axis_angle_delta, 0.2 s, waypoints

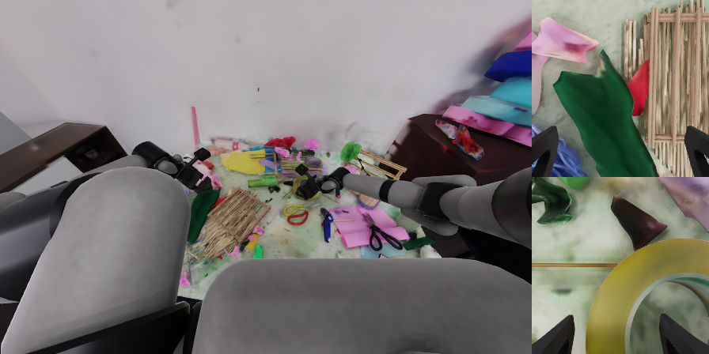R 575 -110 41, 41 39 -82, 70 -71 1, 58. L 505 311 176, 39 -24 -89, -60 -80 -5, 89. Base. Camera 64 60 663, 69 0 -72, 0 -100 0

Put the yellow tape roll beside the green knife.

right position: 0.2 0.1 0.2; rotation: 0.94 -0.31 0.13 0.5; gripper: 1.7
left position: 0.0 0.0 0.0; gripper: 9.0
base: 0.0 0.0 0.0
